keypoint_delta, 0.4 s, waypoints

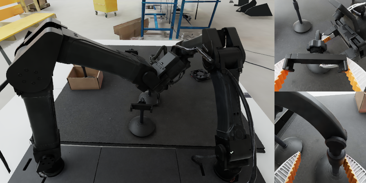R 72 439 567, -83 48 -27, -21 17 96, 65. L 59 365 513, 3 50 87, 100 3 -5, 73. Camera 561, 0 65 76, 100 0 0

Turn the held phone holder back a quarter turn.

R542460491479516532507492577 L500482500489492504519498503
